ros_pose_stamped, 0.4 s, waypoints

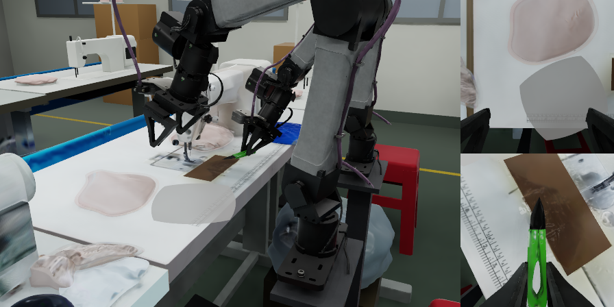R 290 -172 43, 38 44 -81, 87 -47 15, 17. L 321 161 173, 42 1 -91, 1 -100 0, 89. Camera -122 822 407, 40 -86 -33, -91 -42 0
right_pose: {position: {x: 0.2899, y: -0.1719, z: 0.0429}, orientation: {x: -0.806, y: -0.505, z: -0.295, w: 0.091}}
right_gripper: {position: 0.0166}
left_pose: {position: {x: 0.3205, y: 0.1610, z: 0.1727}, orientation: {x: -0.976, y: -0.002, z: -0.217, w: 0.003}}
left_gripper: {position: 0.0893}

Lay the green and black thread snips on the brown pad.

right_pose: {position: {x: 0.3269, y: -0.1365, z: 0.0237}, orientation: {x: -0.823, y: -0.473, z: -0.311, w: 0.054}}
right_gripper: {position: 0.0011}
left_pose: {position: {x: 0.3213, y: 0.1611, z: 0.1734}, orientation: {x: -0.976, y: -0.002, z: -0.216, w: 0.002}}
left_gripper: {position: 0.0896}
